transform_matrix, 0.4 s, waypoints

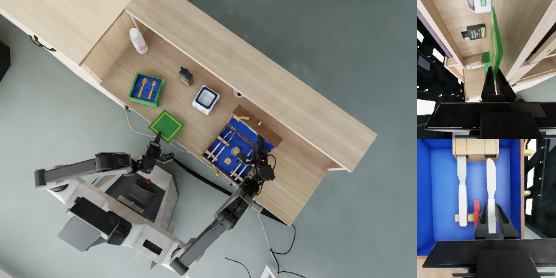R 614 -342 211, 84 54 -4, 6 -1 100, 15. L 406 51 64, 95 20 -26, -27 5 -96, 5. Camera 355 -239 1499, 10 6 -99, 51 -86 0
right matrix: -0.538 0.057 0.841 0.614 0.842 -0.010 0.540 -0.342 0.039 0.998 -0.043 0.211; gripper: 0.015
left matrix: 0.175 -0.272 0.946 0.406 -0.979 0.053 0.197 0.051 -0.104 -0.961 -0.257 0.064; gripper: 0.005

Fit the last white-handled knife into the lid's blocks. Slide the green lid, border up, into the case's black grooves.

right matrix: -0.539 0.056 0.841 0.616 0.842 -0.009 0.540 -0.334 0.038 0.998 -0.042 0.211; gripper: 0.000
left gripper: 0.000
